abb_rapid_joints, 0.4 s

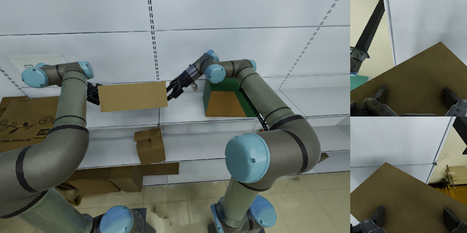R joints 94 -79 74 -81 -39 -87, 528 81 647, -12 77 -63, -99 -5 13, 88. L joints 106 -77 69 -59 -142 112, 513 370 649, -2 -83 -56, 99 6 -12, 88. Camera -90 67 1123, 69 -4 -72, -7 -100 -1
T_ROB_R: MoveAbsJ [94.3,-79.0,74.4,-80.8,-38.8,-86.7], vmax, fine, tool0;
T_ROB_R: g_MoveTo 87.6;
T_ROB_L: MoveAbsJ [106.1,-76.6,69.1,-58.5,-142.3,112.2], vmax, fine, tool0;
T_ROB_L: g_MoveTo 87.5;

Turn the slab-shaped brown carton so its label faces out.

T_ROB_R: MoveAbsJ [94.3,-71.7,61.8,-59.0,-38.2,-87.6], vmax, fine, tool0;
T_ROB_L: MoveAbsJ [105.7,-70.1,59.4,-41.1,-141.9,109.8], vmax, fine, tool0;
T_ROB_L: g_MoveTo 87.0;
